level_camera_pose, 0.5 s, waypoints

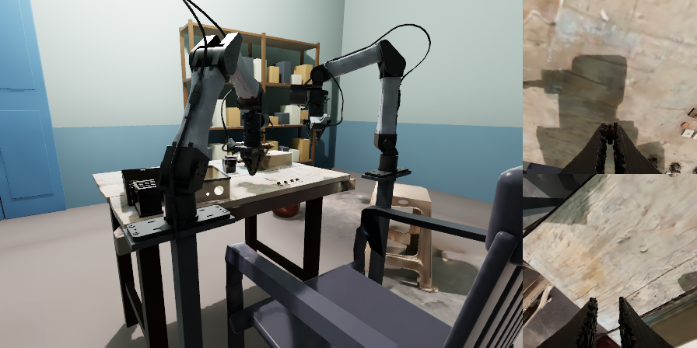R 205 118 1043, -1 100 1, -100 -1 -1, 19. L -31 202 896, -1 100 -1, 63 1 78, 8. Camera 245, 0 23 97, 100 0 0
R551529511499600501400499499019 L492550474499600499563501578008

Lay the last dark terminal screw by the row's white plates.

R552529511500600501400500499019 L506547468500600500578500562000
